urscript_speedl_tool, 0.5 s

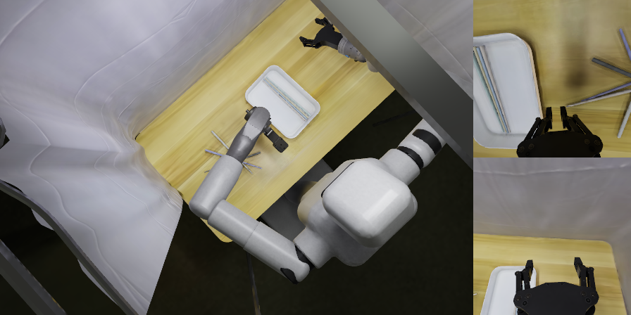R 249 1125 470, -61 58 54, 65 -2 76, 72. L 106 1377 185, 13 99 5, -70 13 -71, 15. Camera 1457, 0 100 4, 100 0 0

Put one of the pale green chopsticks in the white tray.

speedl(in_tool([0.000, 0.000, 0.000, 0.00, 0.00, 0.00]), a=5) # right
rq_move(0) # right
speedl(in_tool([-0.035, 0.110, -0.007, -0.10, 0.04, 0.02]), a=5) # left
rq_move(200) # left
